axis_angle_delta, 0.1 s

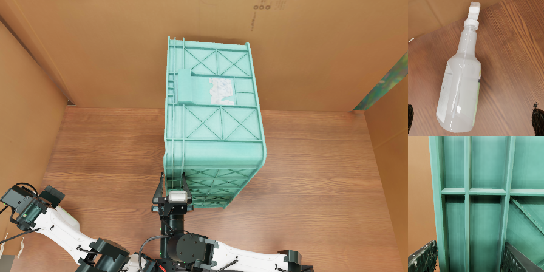R 223 113 519, 99 5 11, 7 -99 -13, 46. L 191 612 238, 23 46 -86, 89 -45 -1, 95. Camera 19 12 1178, 44 3 -90, 3 -100 -2

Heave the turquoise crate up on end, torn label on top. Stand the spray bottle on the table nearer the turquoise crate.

right position: 0.7 0.6 -2.0; rotation: -0.58 0.38 -0.72 8.3; gripper: 0.0
left position: 0.4 0.9 1.1; rotation: -0.66 -0.17 -0.73 0.7; gripper: 9.5
